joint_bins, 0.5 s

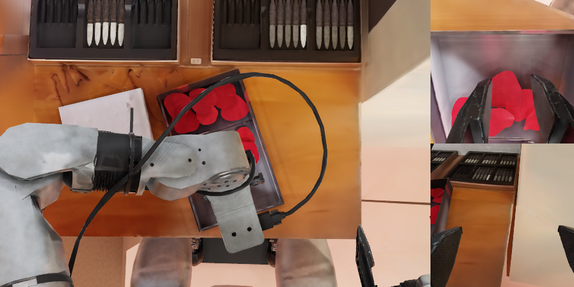R joints 64 -20 0 -30 21 -24 17, 119 -199 121, 94 15 -31, 15 -99 -2, 82. L joints -73 32 -94 -16 9 17 -69, 162 7 30, -18 -5 -98, -33 95 1, 31. Camera 160 8 709, 10 3 -99, 2 -100 -2

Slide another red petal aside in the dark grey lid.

128 128 128 128 128 128 128 255 127 126 129 150 127 108 130 143
